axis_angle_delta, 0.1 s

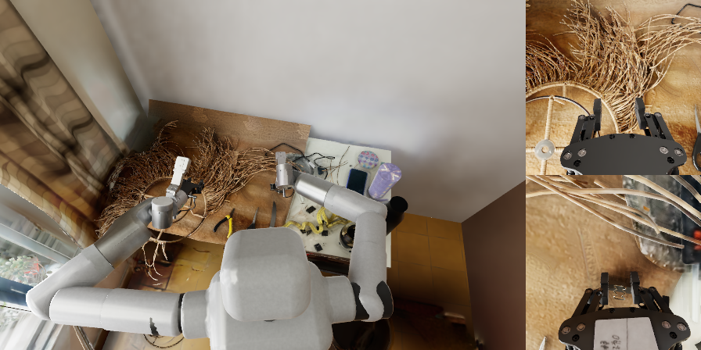R 531 -93 18, 31 0 -95, 0 -100 -1, 24. L 468 233 235, 75 -21 -63, -27 -96 0, 39. Camera -94 18 1224, 50 -3 -86, -7 -100 0

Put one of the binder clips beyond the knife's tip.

right position: -0.1 0.2 -0.3; rotation: -0.18 0.29 0.94 0.2; gripper: 0.0
left position: 0.2 0.6 0.3; rotation: -0.03 -1.00 0.05 0.5; gripper: 4.0
